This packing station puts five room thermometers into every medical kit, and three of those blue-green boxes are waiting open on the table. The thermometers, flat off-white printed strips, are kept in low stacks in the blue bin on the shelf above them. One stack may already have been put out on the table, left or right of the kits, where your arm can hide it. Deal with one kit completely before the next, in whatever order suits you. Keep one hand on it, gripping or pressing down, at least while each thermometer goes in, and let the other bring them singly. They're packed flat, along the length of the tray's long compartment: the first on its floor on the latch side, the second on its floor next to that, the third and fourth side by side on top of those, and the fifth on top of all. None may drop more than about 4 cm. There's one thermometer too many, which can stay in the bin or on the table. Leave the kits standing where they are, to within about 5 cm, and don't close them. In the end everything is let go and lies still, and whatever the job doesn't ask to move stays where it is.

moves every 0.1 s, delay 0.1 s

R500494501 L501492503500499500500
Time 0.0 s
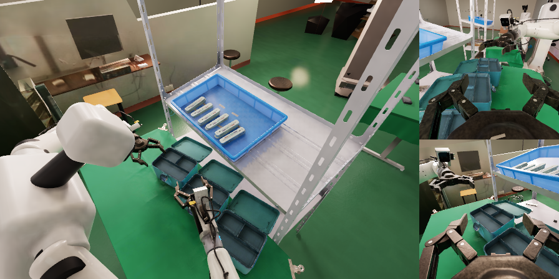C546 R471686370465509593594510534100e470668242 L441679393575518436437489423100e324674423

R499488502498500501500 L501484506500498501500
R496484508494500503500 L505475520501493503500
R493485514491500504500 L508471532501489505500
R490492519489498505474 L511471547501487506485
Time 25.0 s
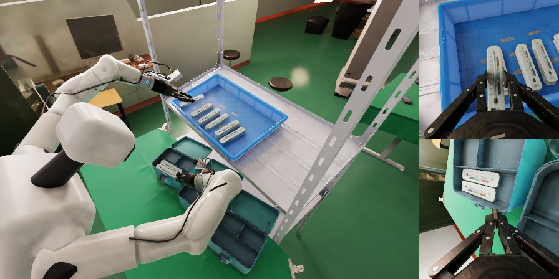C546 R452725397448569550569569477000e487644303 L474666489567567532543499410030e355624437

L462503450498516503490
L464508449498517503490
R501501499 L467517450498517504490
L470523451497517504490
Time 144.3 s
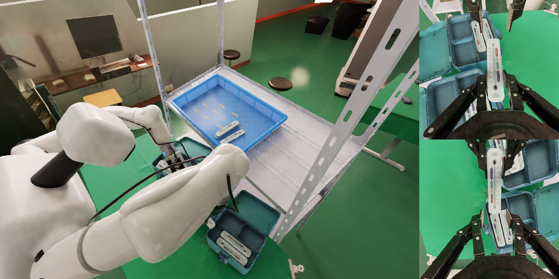C546 R495703331487598514578501563043e475586285 L487710349538576448421498439030e393646423

R498519504
R498520503499499500500
R498518502
R498515502e506509500
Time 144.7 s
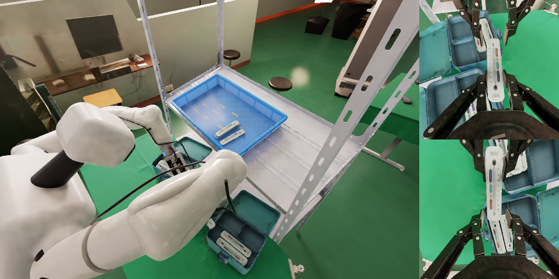C546 R495710333487598514578501563043e477588286 L487710349538576448421498439030e393646423

R499511502e506508498
R499508501
R499504501
R500502500
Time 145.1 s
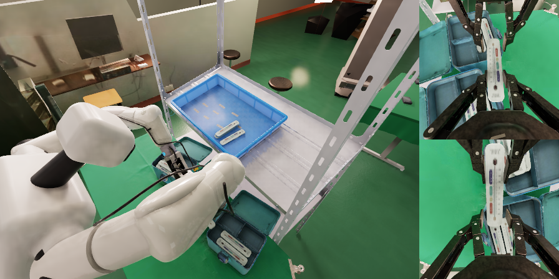C546 R494715333487598513577501564043e479591286 L487710349538576448421498439030e393646423

hold
hold
R500500501501499500477
R500500501501499500477
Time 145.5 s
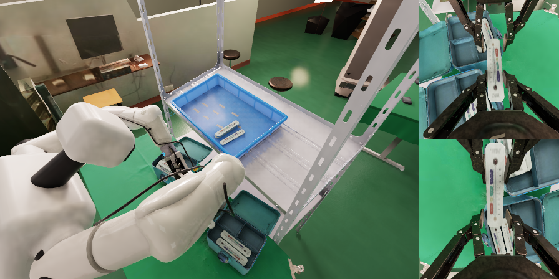C546 R494715333487598514577501564040e479591286 L487710349538576448421498439030e393646423

R500500500500500500484
R500500500500500500491
R500500500500500500491
R500500500500500500491
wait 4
L500500499500500500515
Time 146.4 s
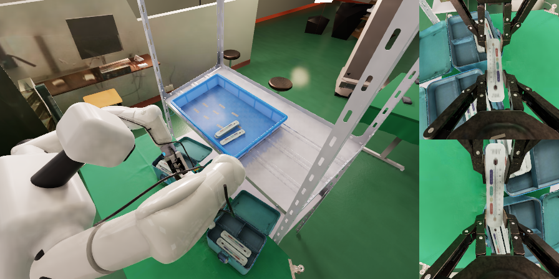C546 R494715333487598514577501564030e479591286 L487710349538576448421498439030e393646423

L500500499500500500515
L500500500500500500512
hold
hold
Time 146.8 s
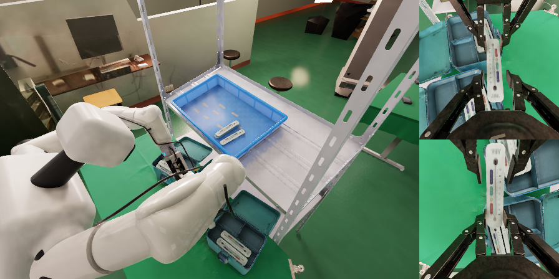C546 R494715333487598514577501564030e479591286 L487710349538576448421498439044e393646423

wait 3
L500497500
L500493500
R505501494 L500491500
R509501489500499500490 L501491500
R520503477500497499490 L504495494498499501500
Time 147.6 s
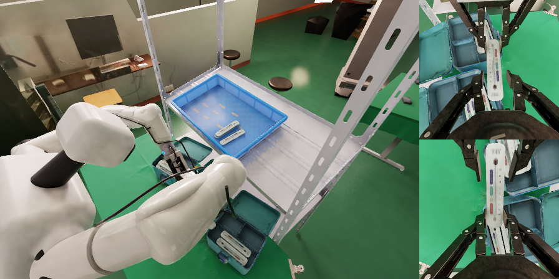C546 R495715332487598514576501565030e480592285 L487708349538576448421497439044e393645422

R528503469499495498490 L508498488497497502500
R536503463499494498490 L509500483493493506489e508497494
R541503462499492498490 L509502481489490509489e507500494
R543506461499493498490 L509502482486487510480
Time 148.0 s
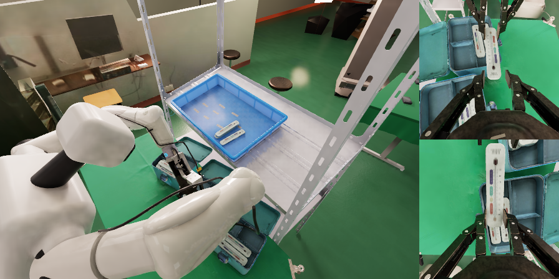C546 R506716322488599512570499571030e482596281 L489708345537575446425490434041e395645421

R541508463499493498490 L508504481485486512485
R532516470500495499490 L506507482484485513480
R523523478500497499490 L506505480484485512486
R510521488 L504509481484486512484
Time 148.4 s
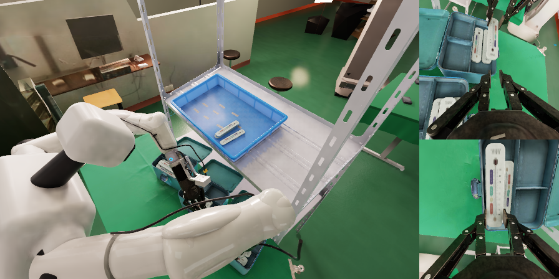C546 R524721306491599510561498579030e487608281 L494710338538568437448459425014e397649419

R503515497 L504509483484485513491
R501507501 L503511484484485513500e495513500
R500502500 L503511484485486512500
L503513488485485513500
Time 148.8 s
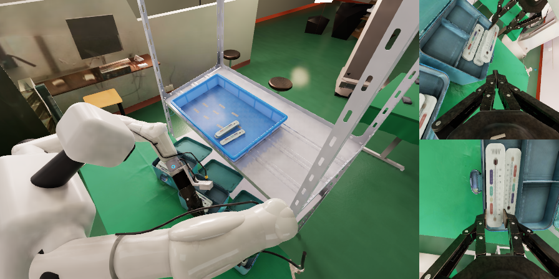C546 R526726304491599510560498580030e489612281 L496714331540560431475434429000e395656418

L502514488485485512500
L501517490487487510500
L501518493489489508500
L500516496493493506500
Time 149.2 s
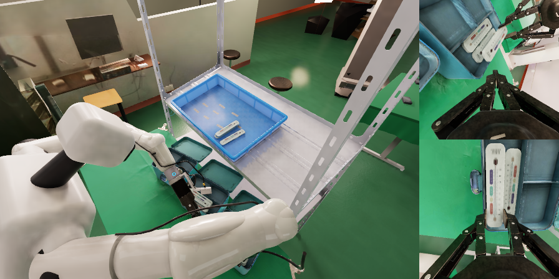C546 R526726304490599510560498580030e489612281 L496719327545553428499420440000e393662418

L499514498496497503500
L501509500
L500507499
L501504499
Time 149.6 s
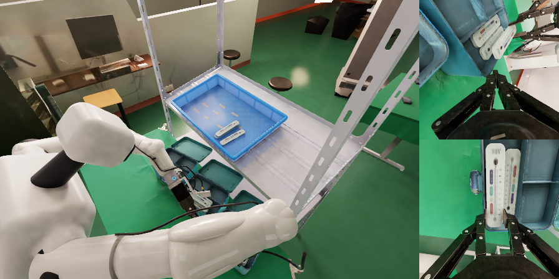C546 R526726304491599510560498580030e488612281 L496726326547551427507416446000e391668416

L501504499
L500504500
L500505501
L499505502
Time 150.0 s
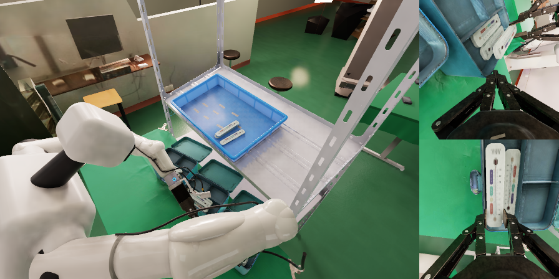C546 R526726304491599510560498580030e488612281 L497727326547550427507416447000e390669416

L499505502
L499505502
L499504502e500496502
L499504503e500496502
L499504503
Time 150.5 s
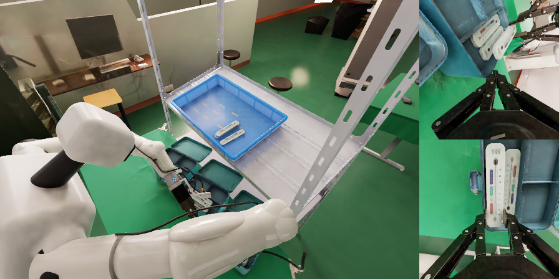C546 R526726304491599510560498580030e488612281 L497727325547549427507415447000e391669416

L499504503
L499504503
L499504503
L499504503
L499504503
L499504503
L499504503
R500501500 L499504503
R499502501 L499504503
R499504501 L499504503
R500505500 L499504503
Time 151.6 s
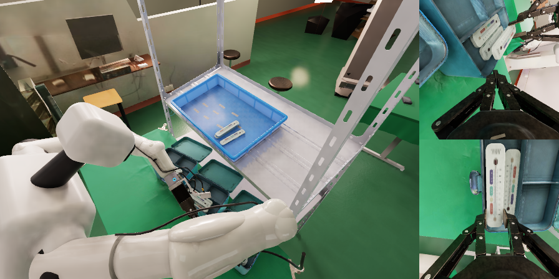C546 R526727304491599510560497580030e488612281 L497727325547549427507415447000e391668416

R500505499 L499504503
R499504499 L499504503
R499502499500500500515 L499504503
R499501499500500500515 L499504503
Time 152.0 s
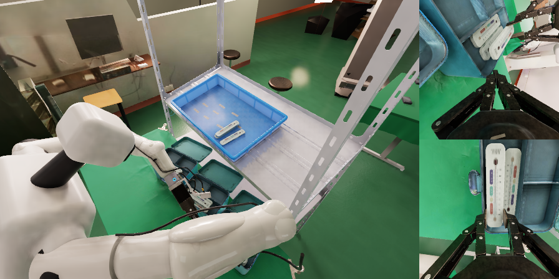C546 R526728304491599510560497580031e489613281 L497727325547549427507415447000e391669416

R501500499500500500511e500501504 L499504503
Re500502505 L499504503
L499504503
L499504503
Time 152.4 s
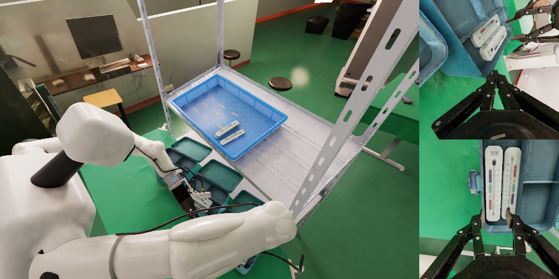C546 R526728304491599511561497580043e489612281 L497727325547549427507415447000e391669416

L499504503
R499495500 L499504503
R500489500 L499504503
R502478501 L499504503
R502471500 L499504503
